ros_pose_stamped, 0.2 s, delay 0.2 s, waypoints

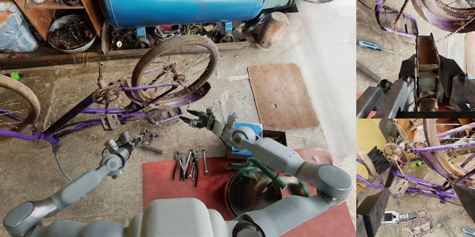R 522 -59 556, 51 84 -18, 64 -51 -57, 79. L 495 168 367, 68 -37 -63, 19 -75 64, 24. Camera 66 -7 1555, 40 -2 -92, -5 -100 0
right_pose: {position: {x: 0.5220, y: -0.0586, z: 0.5565}, orientation: {x: -0.752, y: -0.156, z: -0.435, w: 0.471}}
right_gripper: {position: 0.0790}
left_pose: {position: {x: 0.4954, y: 0.1679, z: 0.3670}, orientation: {x: 0.879, y: 0.211, z: 0.317, w: 0.288}}
left_gripper: {position: 0.0240}

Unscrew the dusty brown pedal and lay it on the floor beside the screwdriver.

right_pose: {position: {x: 0.5218, y: -0.0591, z: 0.5560}, orientation: {x: -0.753, y: -0.156, z: -0.433, w: 0.470}}
right_gripper: {position: 0.0794}
left_pose: {position: {x: 0.4976, y: 0.1128, z: 0.2520}, orientation: {x: 0.861, y: 0.270, z: 0.261, w: 0.342}}
left_gripper: {position: 0.0000}
